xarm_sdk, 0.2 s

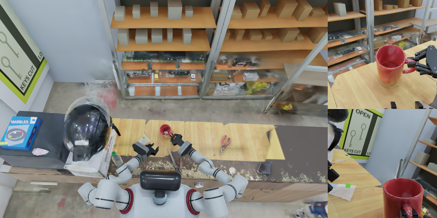R 464 -68 99, 72 63 -27, 69 -63 36, 10. L 372 49 107, 69 -47 -56, -56 -83 0, 35. Camera -138 -9 1342, 55 0 -83, 2 -100 1
right.set_servo_cartesian([464.5, -68.2, 99.2, 127.2, -63.2, 97.2])
right.set_gripper_position(132)
left.set_servo_cartesian([372.5, 48.6, 107.3, 179.6, -56.2, -33.9])
left.set_gripper_position(477)

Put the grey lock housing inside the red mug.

right.set_servo_cartesian([475.5, -72.3, 101.2, 136.2, -66.9, 88.0])
right.set_gripper_position(0)
left.set_gripper_position(463)
